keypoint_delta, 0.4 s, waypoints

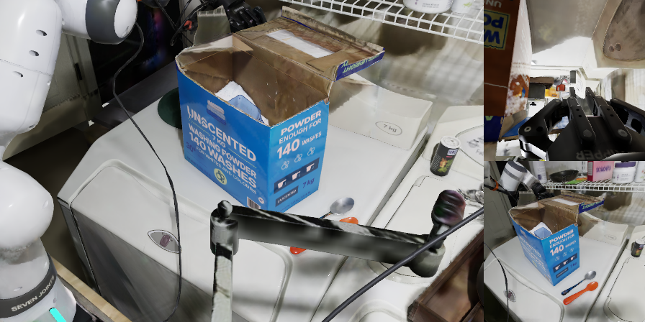R 58 490 1031, 67 55 -49, 58 2 82, 19. Camera 706, 0 64 77, 100 0 0

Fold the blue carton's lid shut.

R504494493504498506499497498
